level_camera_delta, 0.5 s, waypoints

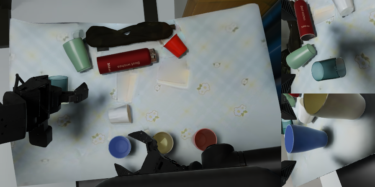R -52 909 -31, -65 70 30, -42 -1 -91, 90. L -213 855 169, 19 87 46, -97 10 21, 108. Camera 1009, 0 99 15, 100 0 0

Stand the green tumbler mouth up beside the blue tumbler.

R540460490488516499502 L495525565484481499499
